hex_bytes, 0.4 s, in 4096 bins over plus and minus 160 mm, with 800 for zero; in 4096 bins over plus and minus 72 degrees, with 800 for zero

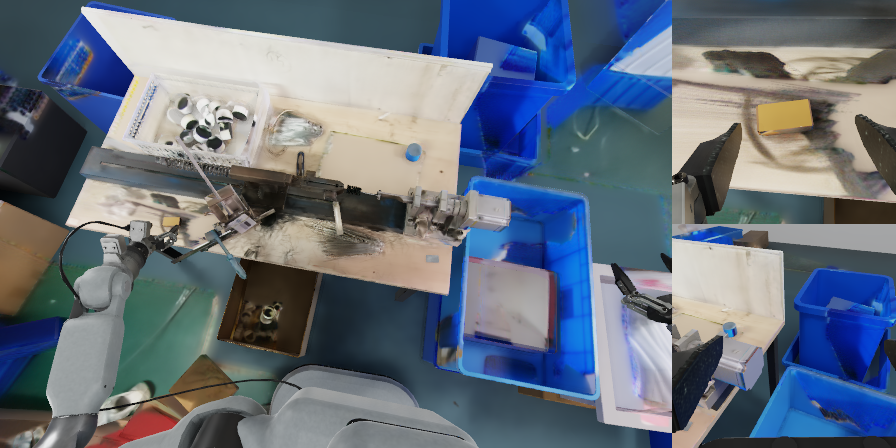R 575 658 164, -19 28 94, 98 0 19, 100. L -503 977 341, 1 71 71, 100 2 -4, 72. Camera 1046, 0 94 34, 100 0 0

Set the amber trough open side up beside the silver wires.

8008008008008008000007C97C786180B7EE7C849D
